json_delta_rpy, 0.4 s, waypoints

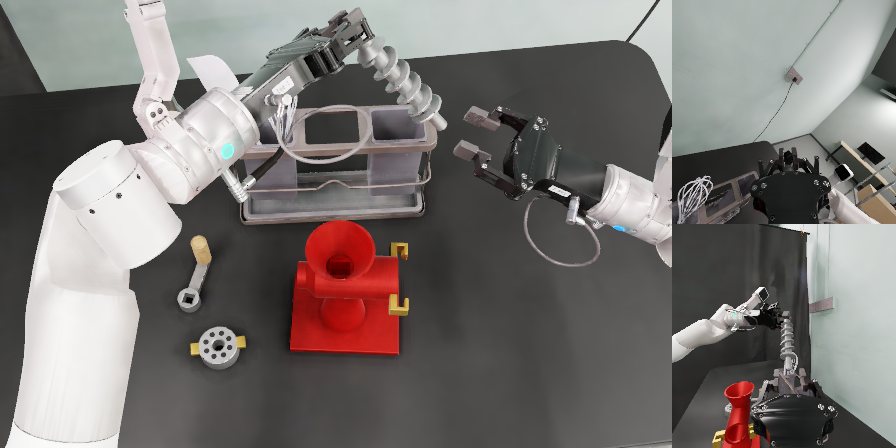R 512 -150 251, 41 87 26, 90 -43 3, 34. L 566 -26 362, 66 -75 -2, -57 -51 64, 13. Camera 100 42 841, 49 -6 -87, -13 -99 0

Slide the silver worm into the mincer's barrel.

{"right": {"position": {"x": 0.4, "y": 1.6, "z": -0.2}, "rotation": {"roll": 0.0, "pitch": 0.2, "yaw": -0.1}}, "left": {"position": {"x": -1.0, "y": -0.6, "z": 2.5}, "rotation": {"roll": -0.4, "pitch": -0.2, "yaw": -0.1}, "grip": 0.00}}
